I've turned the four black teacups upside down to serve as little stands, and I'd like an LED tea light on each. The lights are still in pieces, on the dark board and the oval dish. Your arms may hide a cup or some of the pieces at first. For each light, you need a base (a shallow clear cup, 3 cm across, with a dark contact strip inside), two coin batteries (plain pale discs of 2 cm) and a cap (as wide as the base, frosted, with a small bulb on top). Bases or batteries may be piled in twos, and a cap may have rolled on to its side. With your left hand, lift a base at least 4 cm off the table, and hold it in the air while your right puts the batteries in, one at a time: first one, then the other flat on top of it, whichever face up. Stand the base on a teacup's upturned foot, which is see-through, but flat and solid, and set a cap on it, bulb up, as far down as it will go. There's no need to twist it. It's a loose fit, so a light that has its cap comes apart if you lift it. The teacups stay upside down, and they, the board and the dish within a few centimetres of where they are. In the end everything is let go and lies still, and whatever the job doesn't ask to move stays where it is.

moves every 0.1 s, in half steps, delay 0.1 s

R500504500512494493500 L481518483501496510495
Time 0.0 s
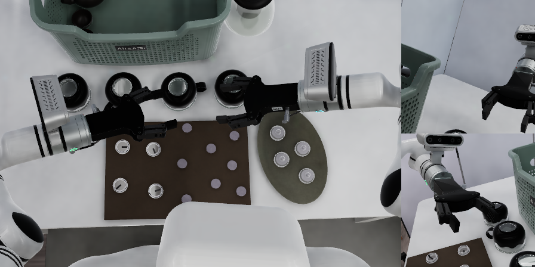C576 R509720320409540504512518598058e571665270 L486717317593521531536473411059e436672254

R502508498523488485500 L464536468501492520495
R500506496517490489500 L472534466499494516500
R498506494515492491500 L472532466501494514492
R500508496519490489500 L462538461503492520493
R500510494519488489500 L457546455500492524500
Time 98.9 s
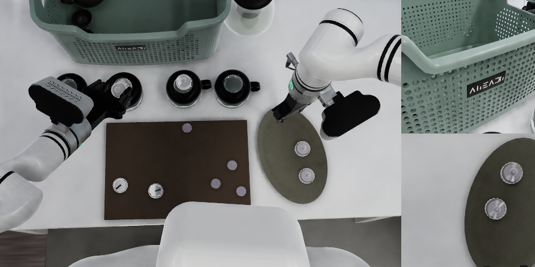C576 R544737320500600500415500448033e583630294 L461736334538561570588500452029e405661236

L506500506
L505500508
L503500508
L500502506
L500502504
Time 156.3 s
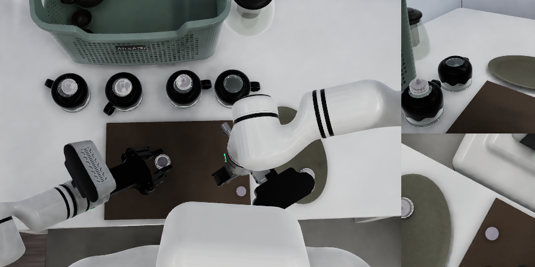C576 R516735290498600499414498448029e566632296 L483737297570557543552500415024e396650241

R508510497
R508510497e505520492
R504506498e507520492
R502504496
R500500498
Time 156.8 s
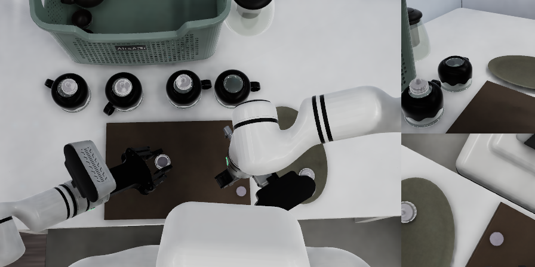C576 R517737289499600500414499448029e567635295 L483737297570557543552500415024e396650241

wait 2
R509526489500500498505
R515552479502500498505
R512558473 L500500500500500500490
R508552476e514556471 L500500500500500500504
R503542486e514552469
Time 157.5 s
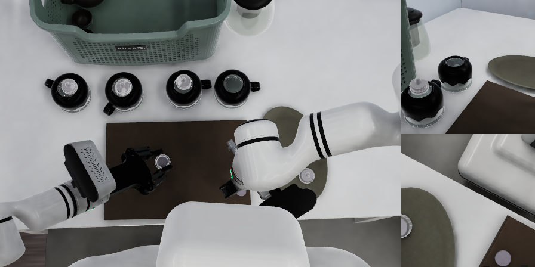C576 R520746286500600501415501448033e567641293 L483737297570557543552500415024e396650241

R505536488
R500522494500500500488
R498512498500500500488
R498506500500500502483e505514490
R504504502500500500489e509512491
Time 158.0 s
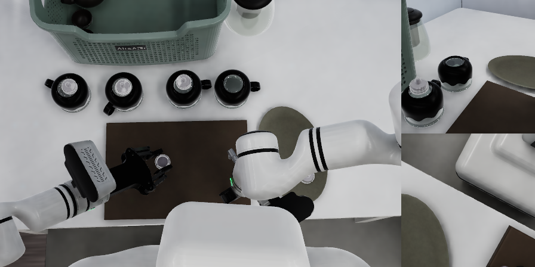C576 R520752283499600500415500448021e568648289 L483737297570557543552500415024e396650241

R506502502500500498493
R506502502500500498494
R506502502500502498494
R504482506500502498504
R499462508
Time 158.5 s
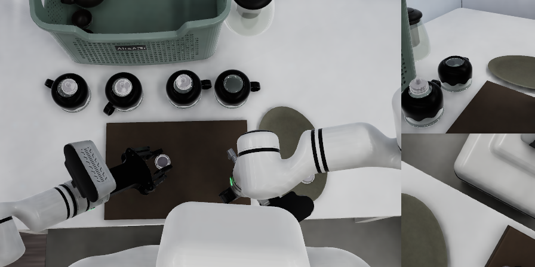C576 R520751284500600500415500448019e569649288 L483737297570557543552500415024e396650241

R473458520498500506500
R456464533493498512500
R453470539493500514500
R451474537493502514500e492492505
R447474539491502513500
